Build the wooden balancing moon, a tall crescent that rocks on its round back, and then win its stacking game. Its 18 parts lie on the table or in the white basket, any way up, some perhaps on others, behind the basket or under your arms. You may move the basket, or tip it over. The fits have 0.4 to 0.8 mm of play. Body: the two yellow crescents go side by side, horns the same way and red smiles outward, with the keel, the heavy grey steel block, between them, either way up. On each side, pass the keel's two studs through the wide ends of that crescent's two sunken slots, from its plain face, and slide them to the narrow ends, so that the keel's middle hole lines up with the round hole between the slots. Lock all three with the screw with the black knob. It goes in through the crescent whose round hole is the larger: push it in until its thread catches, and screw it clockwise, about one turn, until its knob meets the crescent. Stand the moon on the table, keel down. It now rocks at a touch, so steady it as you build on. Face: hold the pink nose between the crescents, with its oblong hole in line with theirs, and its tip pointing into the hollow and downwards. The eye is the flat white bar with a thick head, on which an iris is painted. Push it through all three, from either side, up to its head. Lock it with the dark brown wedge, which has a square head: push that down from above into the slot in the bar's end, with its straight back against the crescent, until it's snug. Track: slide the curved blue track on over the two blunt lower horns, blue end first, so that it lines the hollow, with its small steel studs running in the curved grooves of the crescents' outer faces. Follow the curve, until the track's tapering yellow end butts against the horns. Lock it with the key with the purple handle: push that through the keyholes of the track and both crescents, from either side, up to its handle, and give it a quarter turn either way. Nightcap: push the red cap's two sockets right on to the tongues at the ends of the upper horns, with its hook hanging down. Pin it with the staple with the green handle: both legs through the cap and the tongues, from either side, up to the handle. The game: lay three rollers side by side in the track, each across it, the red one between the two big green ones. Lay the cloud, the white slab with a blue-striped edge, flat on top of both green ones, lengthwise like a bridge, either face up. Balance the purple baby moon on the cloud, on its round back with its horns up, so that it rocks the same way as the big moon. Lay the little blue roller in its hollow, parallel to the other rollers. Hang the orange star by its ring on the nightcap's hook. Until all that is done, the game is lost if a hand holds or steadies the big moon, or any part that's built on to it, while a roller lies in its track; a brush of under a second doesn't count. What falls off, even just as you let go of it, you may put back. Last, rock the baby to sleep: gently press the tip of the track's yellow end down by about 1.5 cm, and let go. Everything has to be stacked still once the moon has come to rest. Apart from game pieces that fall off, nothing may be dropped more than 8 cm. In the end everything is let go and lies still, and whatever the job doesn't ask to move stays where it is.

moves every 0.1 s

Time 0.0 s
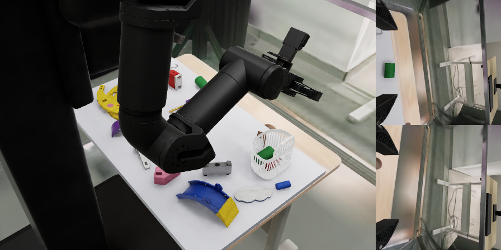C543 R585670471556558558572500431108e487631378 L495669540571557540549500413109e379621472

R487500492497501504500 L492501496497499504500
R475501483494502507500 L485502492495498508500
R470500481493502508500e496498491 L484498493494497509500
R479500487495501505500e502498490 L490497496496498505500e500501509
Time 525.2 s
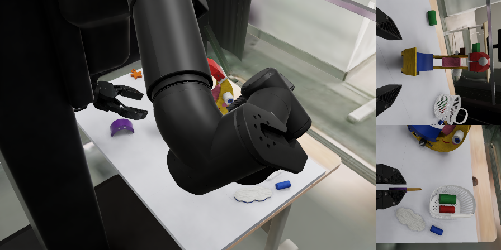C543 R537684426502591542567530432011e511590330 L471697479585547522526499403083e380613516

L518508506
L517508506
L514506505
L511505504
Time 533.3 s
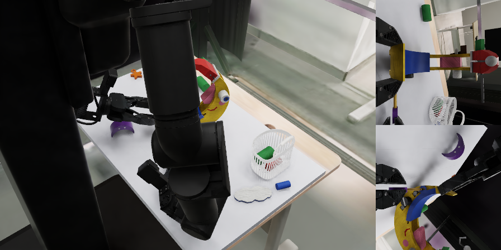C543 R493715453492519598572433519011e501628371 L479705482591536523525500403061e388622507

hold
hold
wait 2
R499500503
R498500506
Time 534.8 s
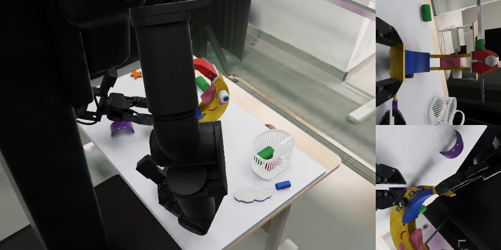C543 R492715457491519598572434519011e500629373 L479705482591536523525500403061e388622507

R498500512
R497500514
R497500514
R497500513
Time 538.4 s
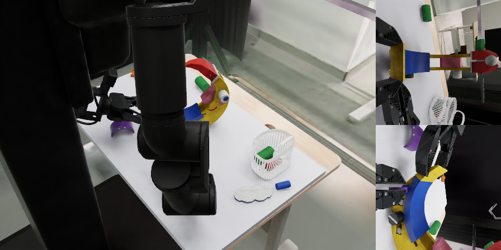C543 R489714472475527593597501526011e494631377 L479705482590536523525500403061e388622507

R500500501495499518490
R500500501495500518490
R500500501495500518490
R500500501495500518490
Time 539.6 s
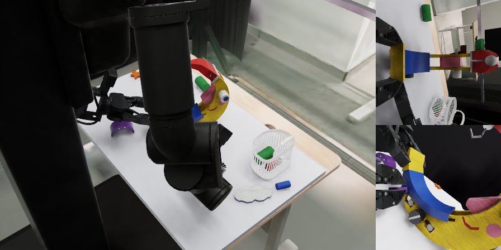C543 R490715472456517588564575517011e499629374 L479705482591536523525500403061e388622507

hold
hold
hold
hold
R499500501501500500518
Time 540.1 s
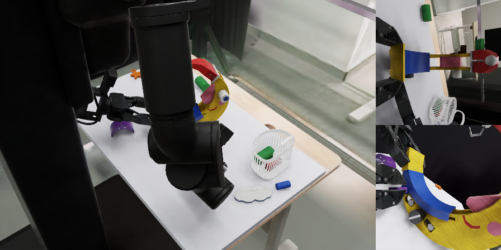C543 R491715472455517588563576517012e499629374 L479705482591536523525500403061e388622507

R499500501501500500518
R499500501500500500515
R500501499499500500506
R500502498
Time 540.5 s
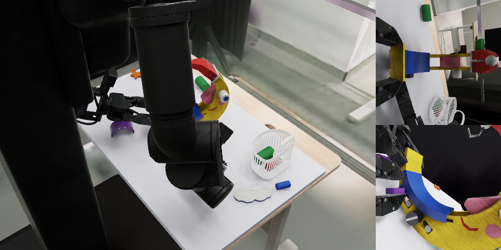C543 R490714474455517588563575518027e499630375 L479705482591536523525500403061e388622507

R499502497
R499502497
R499502497
R499503497
R499503497
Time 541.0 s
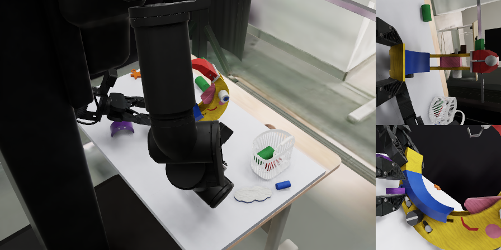C543 R490714474456517588563575518028e499630375 L479705482591536523525500403061e388622507

R499502497
R499501498
R499502498
R499502497
R499502497
R499502497
R500503497
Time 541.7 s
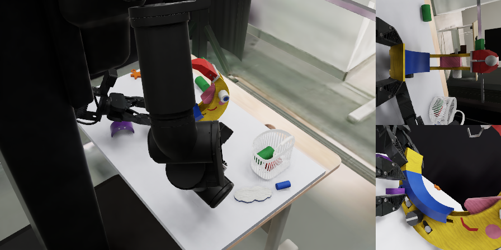C543 R490714474455517588563575518028e499629375 L479705482591536523525500403061e388622507

R500502497
R499502498
R500502498
R500502497
R499501498
R503500489
R507500478
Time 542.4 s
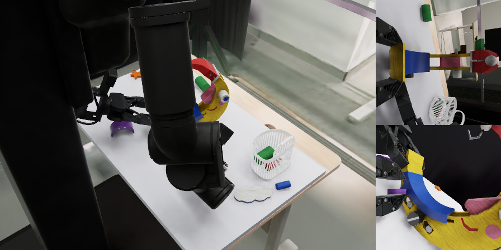C543 R491714471455517588563576518028e499629373 L479705482591536523525500403061e388622507

R510500474
R509500478
R507500482
R506500485
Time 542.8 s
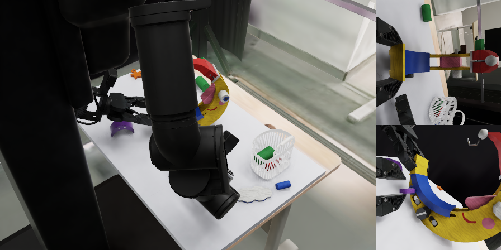C543 R494713464455517588563576518028e501627369 L479705482591536523525500403061e388622507

R506500488
R505500490
R504501491
R504501491
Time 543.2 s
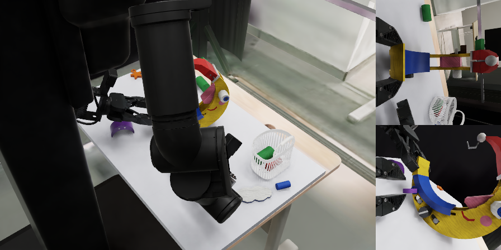C543 R495713461455517588563576518028e501626367 L479705482591536523525500403061e388622507

R504501490
R504501490
R503501494
R502501497
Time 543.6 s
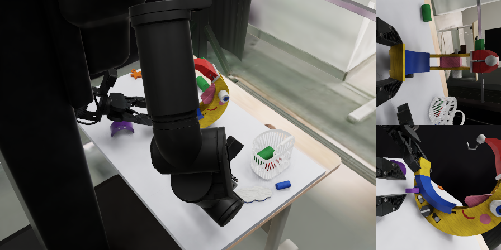C543 R496713458455517588563576518028e501626366 L479705482591536523525500403061e388622507

R501501498
R502501498
R502501498
R501501498
R501501498
R501501498
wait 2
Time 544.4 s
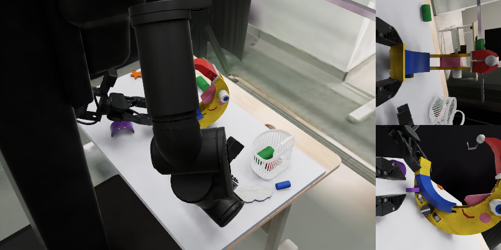C543 R496713458455517588563576517028e501626365 L479705482591536523525500403061e388622507

hold
hold
L503496501499500505490
L507491502498500510490
L506492502499501506490
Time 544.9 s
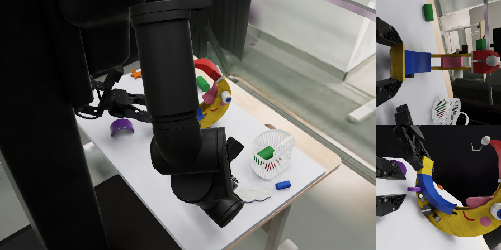C543 R496713458455517588563576517028e501626365 L481704482587543523525501403061e386619511

L502496501
hold
hold
L500499500500501500540
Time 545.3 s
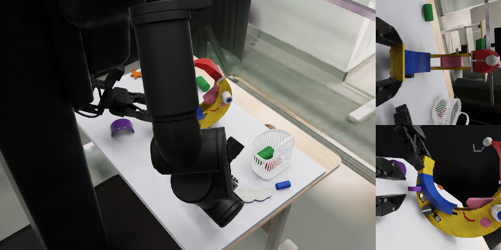C543 R496713458455517588563576517028e501626365 L481703482587544522524500403062e386619512

L501499500500500500540
L500500501500500500536
L500501502500500500519
L500501502501500500506
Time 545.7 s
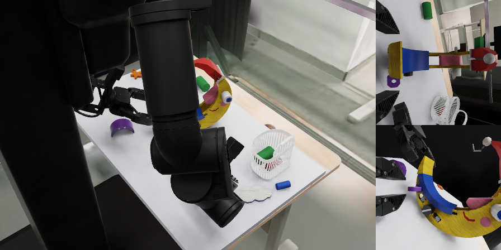C543 R496713458455517588563576517028e501626365 L481702481588543521524500403100e386619513

L499502503
L499502503
L499502503
L499502503
L499502503
L500502502
L500502502
hold
L500501502
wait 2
L493497499
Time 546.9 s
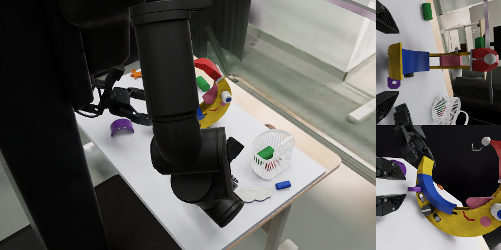C543 R496713458455517588563576517028e501626365 L481703482588543522524501403101e386618513

L485493497
L478491494
L478491493
L485494495
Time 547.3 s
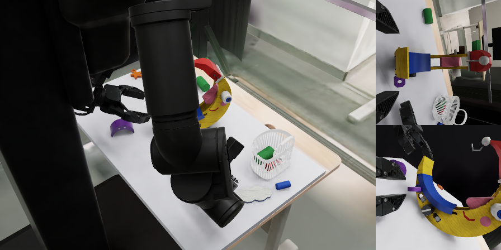C543 R496713458455517588563576517028e501626365 L474699481587543522524501403101e382616514

L487494495
L487493496
L487495495
L489496496
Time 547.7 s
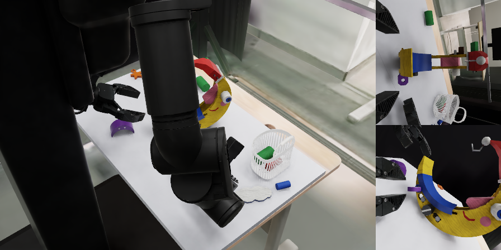C543 R496713458455517588563576517028e501626365 L470697479587543522524501403101e380614514

L491496497
L491496497
L492496497
L491497497
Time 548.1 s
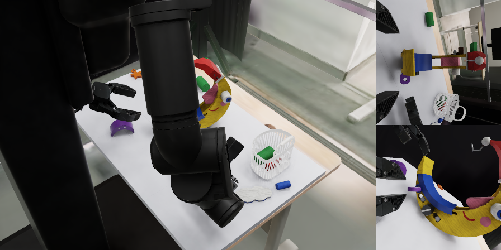C543 R496713458455517588563576517028e501626365 L467696479587543522524501403101e379613515

L493497497
L495498498
L497499499
L498500499
L498500499
L498500499
L498500499
L498500499
L498500499
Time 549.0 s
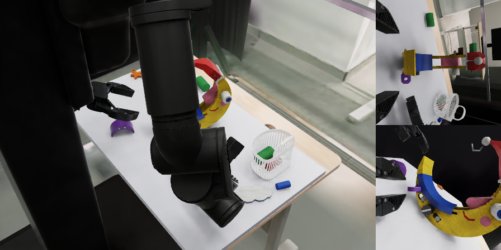C543 R496713458455517588563576517028e502626365 L466695478587543522524501403101e378612515

hold
hold
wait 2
R507496499497497496500 L499497514498498504500
R514492497495494492500 L498493529497497508500
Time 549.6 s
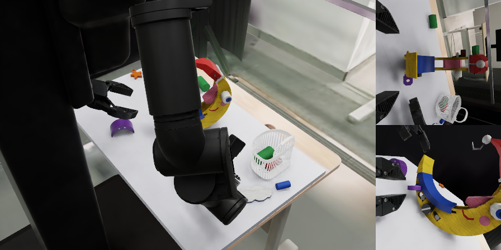C543 R499712458454522586566574516028e504624363 L465695481585548522525500403101e377610518

R516489497495493491500 L500491534497497508500
R514489497494493491500 L502490534497497507500
R515488497494492491500 L502490536497497508500
R515488498495493492500 L502490535498497508500
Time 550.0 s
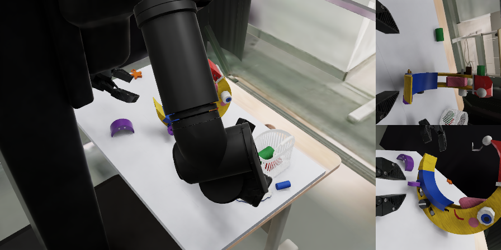C543 R505708456450535579573566516028e513617355 L463692495577560523530499405101e375598528

R515489499494493491500 L502489534498497507505
R515489498494492490500 L501489535498497508505
R516489499495493491500 L502490535498497508500
R516490499494493491500 L503489535498497507500
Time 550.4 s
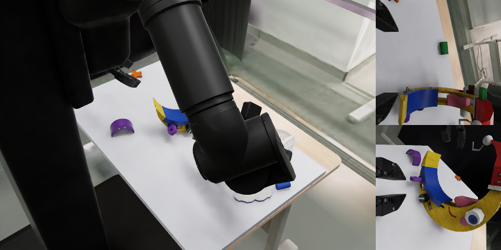C543 R511705455448547572579559518028e520612352 L462690507569569524533499406105e375588535

R517489498493492490500 L502489536498497508500
R517488499495493491500 L503489535498497507500
R517489499495493491500 L504488535498497507500
R517491498494493491500 L502489537498497508500
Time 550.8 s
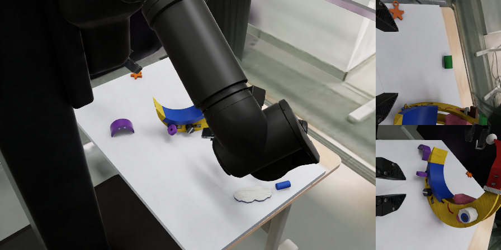C543 R519701453449561560584550521028e528606352 L461687522556579523538499408106e375576540

R517490499494493491500 L503488536498498507500
R520491498493492489500 L504492521500499503500
R524491498492490487500 L505495508
R527491499492490486500 L502499500
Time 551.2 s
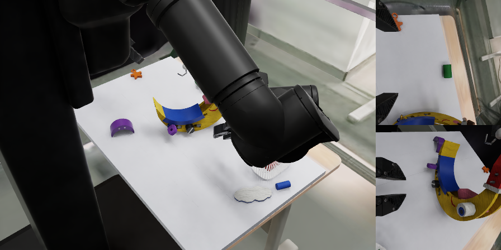C543 R526699451453574548588540526028e534602353 L461684529552582523540500408106e375571542

R526491500492490486500 L502499500
R525494499491489487509 L502499500
R526495499491489487509 L502499500
R526497500492490486513 L502499500
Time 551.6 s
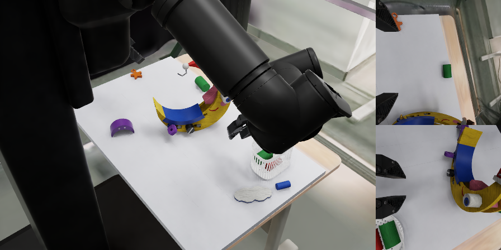C543 R539697449465589528590525535036e541600360 L462684529552582523540500408106e375571542

R524499500492490486509
R523501500491490487511
R523502501491490487508
R524502500491489487510
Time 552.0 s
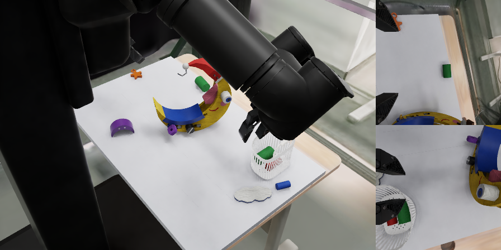C543 R549698447480597511588513546048e546599367 L462684529552582523540500408106e375571542

R524503499491489487507
R523503499492491488508
R518502499493492490505
R515502499494493492500
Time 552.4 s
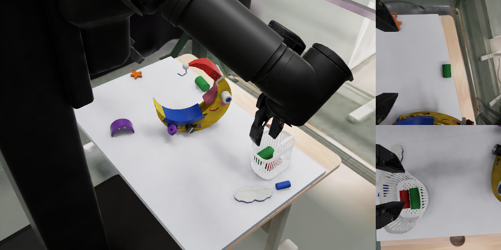C543 R558699446496600498583505555056e549599374 L462684529552582523540500408106e375571542

R508501501497496496500
R507501501498497496500
R508501500497497495500
R506501500497497496500
